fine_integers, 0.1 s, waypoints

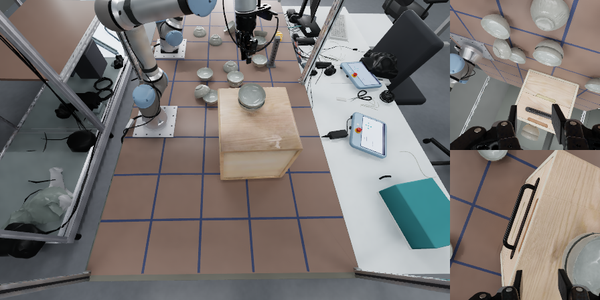R 522 -408 479, 10 -21 -97, 39 -89 23, 40. L 556 342 308, -25 -85 -46, 93 -8 -37, 40. Camera 415 -1128 997, 2 48 -88, 100 -1 2
52222,-40789,47946,28538,5995,884,3993,55616,34247,30839,15493,17834,-13125,3954

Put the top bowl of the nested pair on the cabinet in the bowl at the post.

52674,-48077,47675,29374,4358,1007,4039,55637,34286,30780,15552,17824,-13112,4044
